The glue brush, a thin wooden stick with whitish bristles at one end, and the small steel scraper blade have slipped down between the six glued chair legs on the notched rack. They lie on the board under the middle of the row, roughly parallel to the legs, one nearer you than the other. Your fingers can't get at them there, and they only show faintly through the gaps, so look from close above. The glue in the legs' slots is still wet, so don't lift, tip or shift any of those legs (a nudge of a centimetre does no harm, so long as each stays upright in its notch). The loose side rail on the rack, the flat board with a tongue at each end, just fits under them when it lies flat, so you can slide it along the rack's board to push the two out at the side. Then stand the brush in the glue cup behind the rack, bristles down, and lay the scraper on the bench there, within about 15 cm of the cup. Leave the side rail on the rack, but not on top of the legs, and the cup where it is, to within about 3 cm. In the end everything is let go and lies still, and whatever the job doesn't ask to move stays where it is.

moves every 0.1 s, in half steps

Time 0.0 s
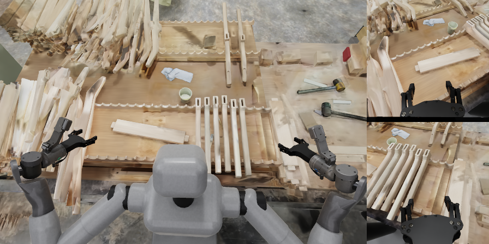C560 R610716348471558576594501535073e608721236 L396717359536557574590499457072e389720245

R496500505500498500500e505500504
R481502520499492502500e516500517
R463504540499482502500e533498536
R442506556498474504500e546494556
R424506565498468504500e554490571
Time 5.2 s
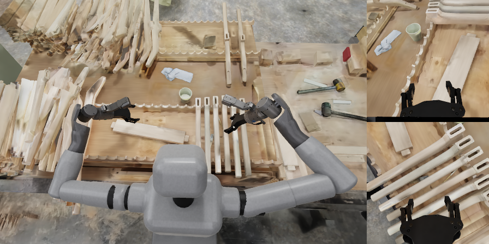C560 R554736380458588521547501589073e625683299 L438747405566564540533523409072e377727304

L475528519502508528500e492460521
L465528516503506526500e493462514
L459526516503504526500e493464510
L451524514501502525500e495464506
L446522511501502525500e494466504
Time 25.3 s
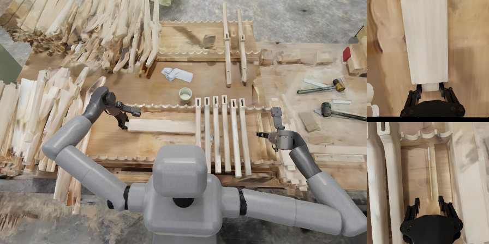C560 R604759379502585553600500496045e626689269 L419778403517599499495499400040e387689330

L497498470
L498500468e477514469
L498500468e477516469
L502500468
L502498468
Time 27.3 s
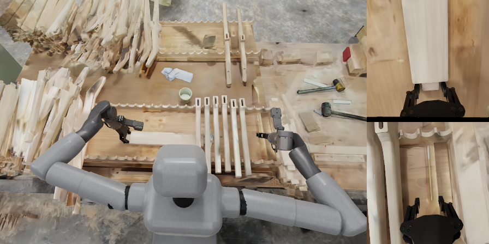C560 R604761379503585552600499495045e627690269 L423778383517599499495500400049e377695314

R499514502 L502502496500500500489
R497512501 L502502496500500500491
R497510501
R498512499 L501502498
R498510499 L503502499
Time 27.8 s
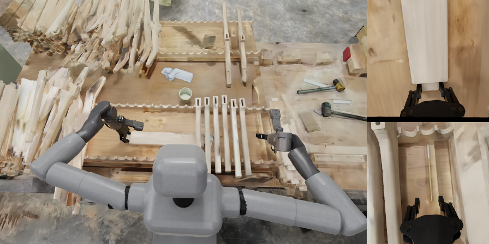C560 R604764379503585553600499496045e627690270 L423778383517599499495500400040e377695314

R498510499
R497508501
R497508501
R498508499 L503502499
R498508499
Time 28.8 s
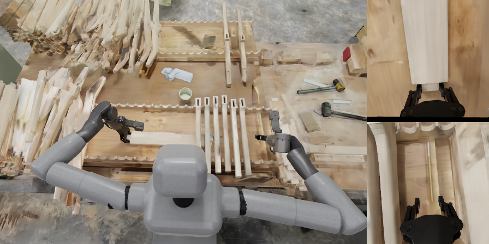C560 R604767379503585553600499496045e627691270 L424778383517599499495500400040e377695314

R498508499
R498508499
R498506499
hold
hold
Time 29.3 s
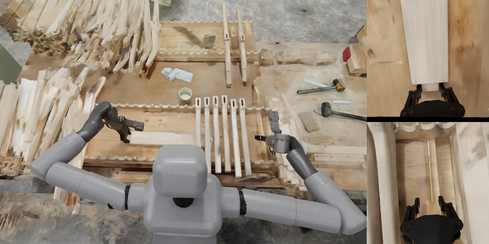C560 R604768379503585553600500495045e627691271 L424778383517599499495500400040e377695314

hold
hold
R502510505502500501475
R505520512504500500475
R506526514504500500483
R506528514
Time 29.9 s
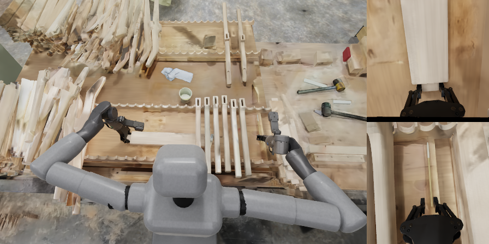C560 R605771381503583555600499496021e627692272 L424778383517599499495500400040e377695314

R506522510502500501500
R505520509504500502500
R505524512504500500500
R507528512
R505528512504500502500
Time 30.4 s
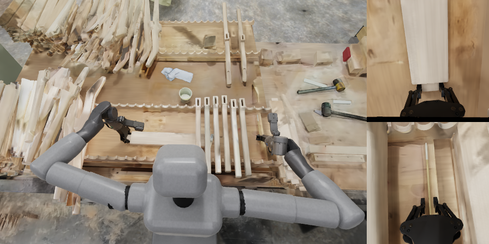C560 R607777385503582558600500496020e628694275 L424779383517599499495500400040e377695314

R505516509
R502512501
R500506500
R500508500
R500506500
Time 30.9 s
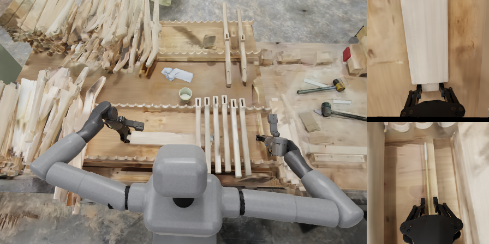C560 R607779386502581559600500496020e628695276 L424779383517599499495500400040e377695314

R500506500500500500494
R498506499498500499494
R498506499498500499483
R497504496499500502486
R499504497500500500494
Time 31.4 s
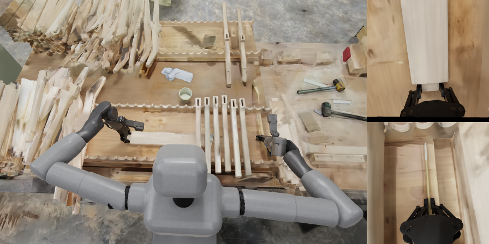C560 R607780386502581559600500496006e629695276 L424779383517599499495500400040e377695314

R501502498500500500495
R499502497498500499495
R499490497
R499476497
R495434506
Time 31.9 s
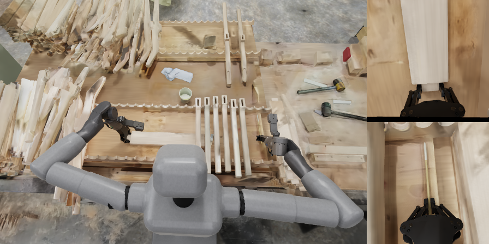C560 R607777385502582557600500496007e628695275 L424779383517599499495500400040e377695314

R491400514
R488382521
R489384519
R492426516
R498468513e498490499
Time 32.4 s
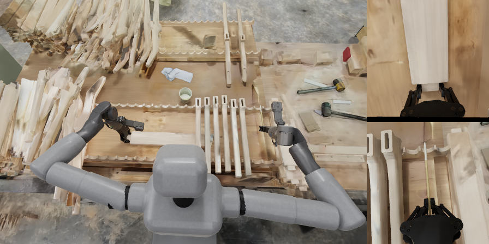C560 R605756388503581558600500496007e628694273 L424779383517599499495500400040e377695314

R498494504e498490499
hold
hold
hold
hold
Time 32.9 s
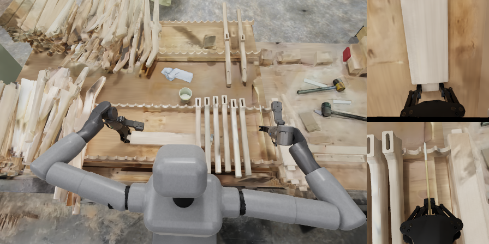C560 R605756388503581558600500496007e628693273 L424779383517599499495500400040e377695314

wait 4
R501500503e500500500
R500498513504500500495e501504503
R501496530511498501495e503512508
R500492542513498502495e506520516
R500488555517496502495e506526523
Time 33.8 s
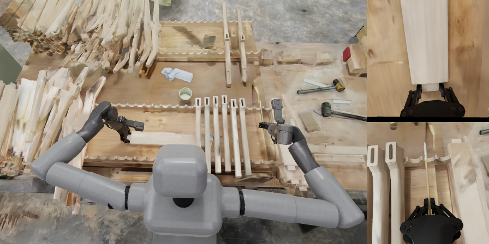C560 R605755395502576565600500497007e628695276 L424779383517599499495500400040e377695314

R495484569521494499495e506530529
R491482578523492498495e506534538
R482476587528490498495e503534544
R475470592529486496495e501534552
R465464599530482493495e498532559
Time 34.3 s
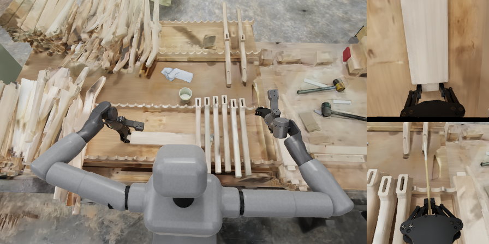C560 R602749413498561579600497505007e629703285 L424779383517599499495500400040e377695314

R453462602531478491495e494530566
R436456600531474486495e491526573
R421450597534470481495e486520578
R403446593534466476495e480512582
R390448584534462472495e474504585
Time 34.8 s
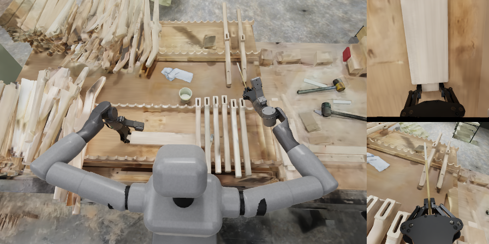C560 R585738438483537591594478526007e627709303 L424779383517599499495500400040e377695314

R375446575534456467495e470496585
R366452561530454461495e465486585
R358456549531454455495e459478584
R354464535531452450495e454470580
R357478524527450444495e450462576
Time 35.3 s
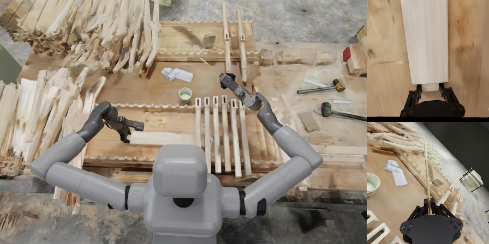C560 R546726453452523585555433549007e616704325 L424779383517599499495500400040e377695314

R367490513525452439495e446456569
R383498507524454436495e443450561
R403508504523456434495e442446554
R427514504523462431495e442444545
R449518504521466430495e441444538
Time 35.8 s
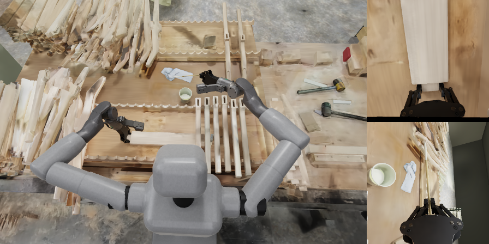C560 R521729453440541569487410541007e602692339 L424779383517599499495500400040e377695314

R470516507519470429495e443444530
R490510515518476431495e444446524
R505502518518482435495e447450518
R517496520516486441495e454454513
R523490520512490448495e458460508
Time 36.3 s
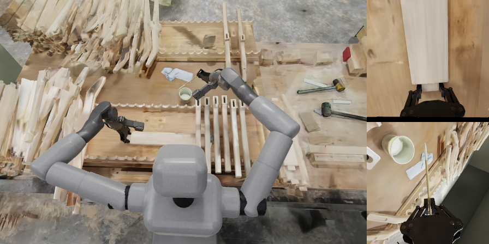C560 R520731456457562566432430522007e590680344 L424779383517599499495500400040e377695314

R527484522513492455495e463466507
R524484519511494463495e472474502
R520486514507498472495e479480501
R512490508505500485495e487488500
R505494504503500495495e496494500
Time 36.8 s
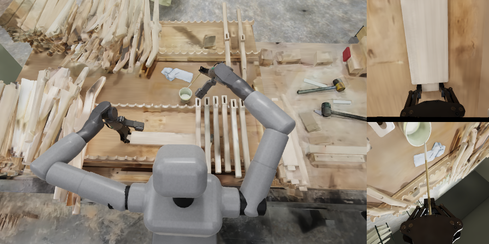C560 R525729460470566569417447516007e584675345 L424779383517599499495500400040e377695314

hold
hold
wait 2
R500512500
R501524498
R499534497
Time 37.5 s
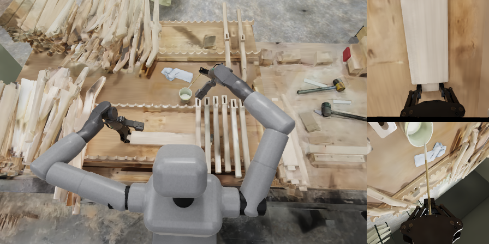C560 R525730460471566569416447515007e584675345 L424779383517599499495500400040e377695314

R499534497
R500532496
R500528496
R497528496
R493530496
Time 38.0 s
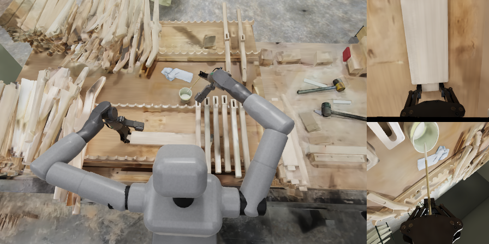C560 R525737459471566569417447515007e585678346 L424779383517599499495500400040e377695314

R494530495
R492528494
R493524496
R493524496
R495520497
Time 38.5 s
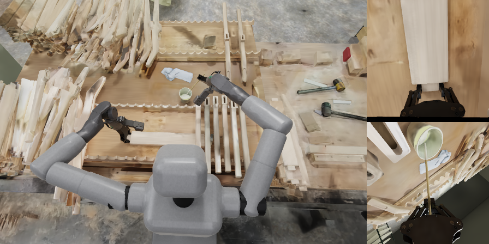C560 R523743459471566569417447515007e584679347 L424779383517599499495500400040e377695314

R494518495
R493514496
R491514496
R493514496
R493514496
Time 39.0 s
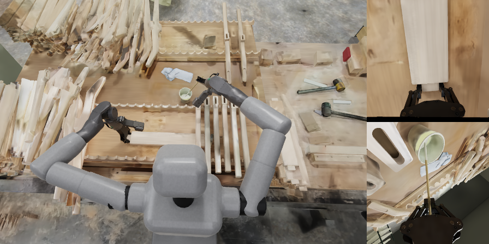C560 R522746458471566569416447516007e584681348 L424779383517599499495500400040e377695314

R495512497
R495510497
R495510497
R493510496
R495508497
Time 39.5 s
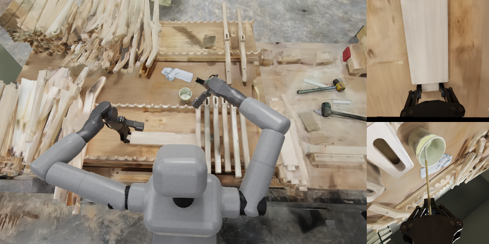C560 R521748458471566569416447516007e583681348 L424779383517599499495500400040e377695314

R495508497
R496508498
R495508497
R496508498
R495508497
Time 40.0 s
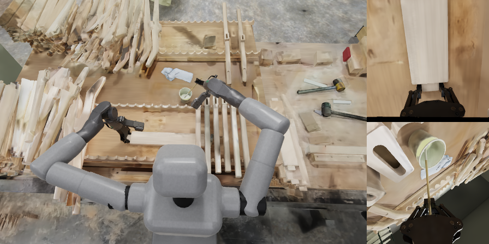C560 R520749458471566569416447515007e583682348 L424779383517599499495500400040e377695314

R496508498
R495508497
R496508498
R495508497
R496506498
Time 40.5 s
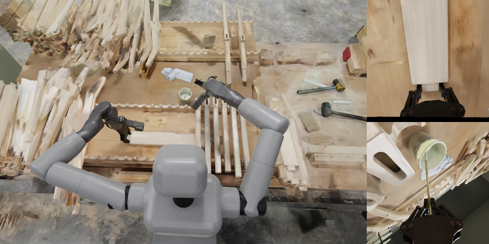C560 R520750457471566569416447516007e583682349 L424779383517599499495500400040e377695314

R496504498
hold
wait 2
R498502499500498500529
R500500500500500500529
R501500498500500500523
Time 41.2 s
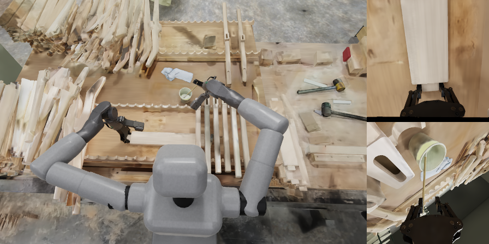C560 R519751457470566569416447515031e583682348 L424779383517599499495500400040e377695314

R503500499500500500506
hold
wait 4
R502476479
R505452458
R513442455499508506500
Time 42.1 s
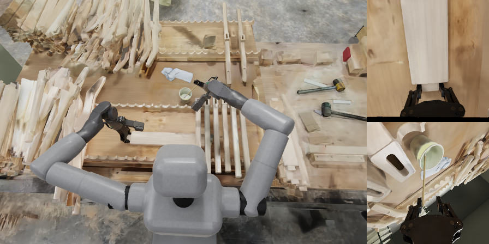C560 R521746452471567569417447516034e587679345 L424779383517599499495500400040e377695314

R519448460498514513500
R530454461496520518500
R536454462496526522500
R540450464495528524500
R539452461495526524500
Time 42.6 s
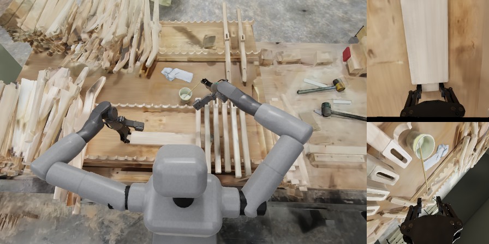C560 R530734443474565572433435535034e599675336 L424779383517599499495500400040e377695314

R539450461496526522500
R539452461496526522500
R535454464496526522500
R535458466495524520500
R519474480497512512500
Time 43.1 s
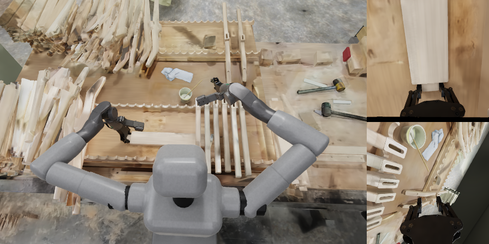C560 R539724434479564574455426550034e608675327 L424779383517599499495500400040e377695314

R504488493
hold
hold
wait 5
R510504494499508506510 L511500501
R520506487499514511510 L522500500
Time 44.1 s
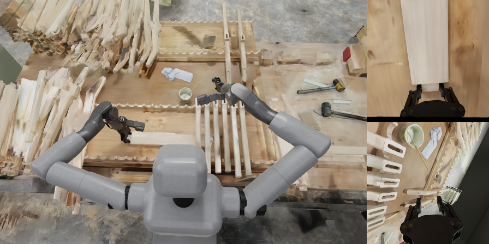C560 R541723433480563575460425553040e610675325 L425779382517599499496500400040e378695315

R521508484498516513507 L527498500
R521508484496516513500 L526496502
R521508484496514513500 L528496502
R521508484497514514500 L529496505
R521508484497516514500 L529496505
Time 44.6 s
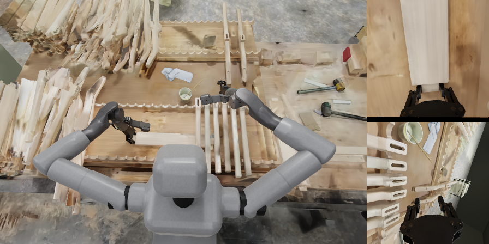C560 R547725429483563576478423560044e614679321 L432779382517599498495499400040e379694318

R521508484497516514500 L527496504
R521508484498516513500 L527496504
R522508482497516512500 L527494504
R521508484496516513500 L528494502
R523506485497516514500 L527496504
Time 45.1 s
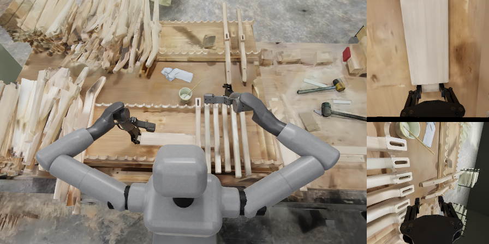C560 R552727425486564576494423564044e618682318 L438779381517599498496499400040e381692321

R521508484498516513500 L529496505
R521508484498516513500 L529496505
R521508484497514514500 L528496502
R523508485497514514500 L527494504
R523508485497516512500 L529494505
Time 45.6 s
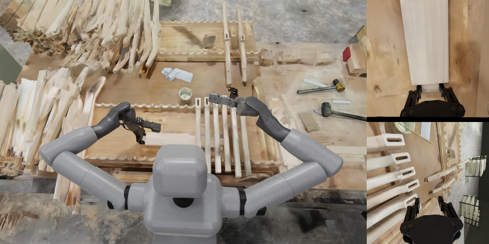C560 R558729420490564576515426565044e621686313 L446779381517599498496499400040e384691325

R521508484497516512500 L529494505
R521508484497516514500 L527496504e513484515
R524508483497516514500 L529496505e514484516
R524508483498516513500 L524494505
R523508485498516513500 L526494506
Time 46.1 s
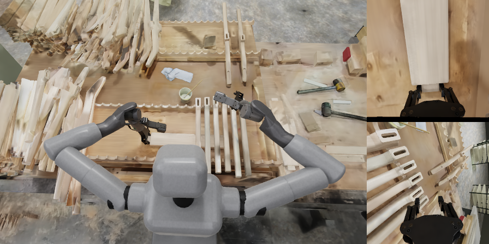C560 R564731416493565576533430563044e624690308 L452779381517599498496499400040e387689330

R523510485496516513500 L529494505
R523508485496516513500 L529496505
R523508485498516513500 L529496505
R524508483498516513500 L529496505
R524510483496516513500e506502478 L529494505
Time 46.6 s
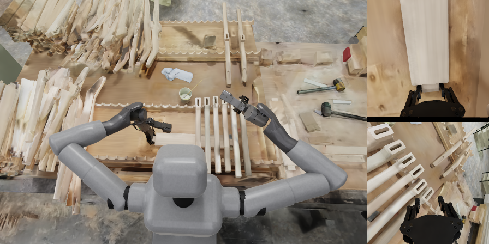C560 R569733411495567574550438560044e626694303 L459779380517599498495499400040e390689334

R523508485496516513500e506500478 L529494505
R525506485498518513500 L529494505
R524506483498516513500 L529494505
R524508483497516512500 L529496505
R524510483497518512500 L529496505
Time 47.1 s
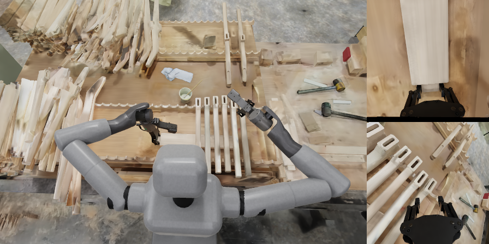C560 R575735407498569572566446553044e628695298 L466779380517599498495499400040e394689338

R523510485498516513500 L529496505
R523510485498516513500 L530494508
R523510485497516512500 L530494508
R522510482497516512500 L528494507
R524510483497516512500 L528494507
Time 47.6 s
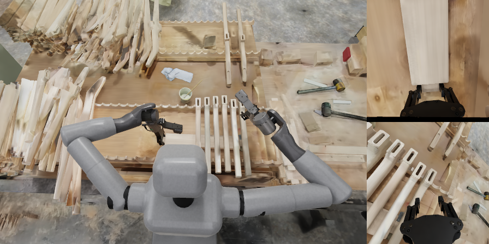C560 R580738402500571570579456544044e629698293 L473779379517599498495499400040e398689342

R524510483495516511500 L530494508
R521510484495516511500 L530494508
R523510485495516511500 L530494508
R524510483495516511500 L530494508
R524510483495516511500 L530494508e522486513
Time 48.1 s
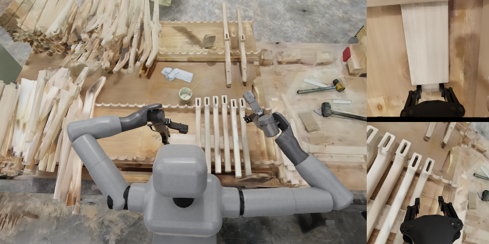C560 R585740398502575567587466535044e629699289 L479779379517599498495499400040e402690345

R523510485495516511500 L528496507e523482511
R523510485497516512500 L526494510
R525510485497516512500 L526494510
R526512484495516511500 L529494510
R524512483495518511500 L530494508
